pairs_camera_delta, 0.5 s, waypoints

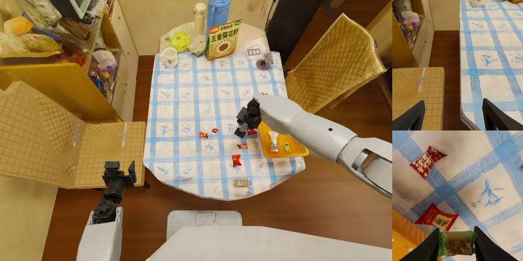R 236 -23 939, -2 39 92, -83 -52 20, 35. L -285 134 782, 0 -63 78, 100 0 0, 61. Base. Head 0 66. Camera 959, 0 -40 -92

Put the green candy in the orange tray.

R: position x=+189 y=-23 z=+21 rotation rx=-0.3 ry=-0.1 rz=-0.4 grip=-5 | L: position x=+0 y=+0 z=+0 rotation rx=+0.0 ry=+0.0 rz=+0.0 grip=+1 | base forward=+0 left=+0 turn_left=+0.0 | head pan=+0.0 tilt=+0.1
